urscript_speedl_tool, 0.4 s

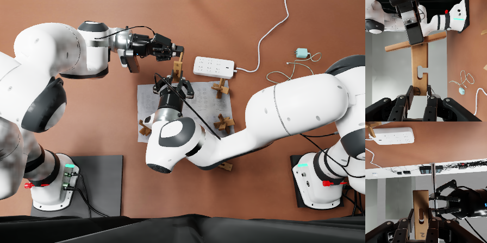R -10 787 445, 14 23 96, -99 -2 15, 27. L -1 792 539, 99 0 -17, 0 100 1, 27. Camera 1102, 1 94 33, 100 -1 0

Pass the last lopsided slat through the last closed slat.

speedl(in_tool([0.001, 0.002, 0.008, 0.00, -0.11, 0.00]), a=5) # right
rq_move(254) # right
speedl(in_tool([-0.003, -0.004, 0.002, 0.01, 0.00, 0.01]), a=5) # left
rq_move(254) # left
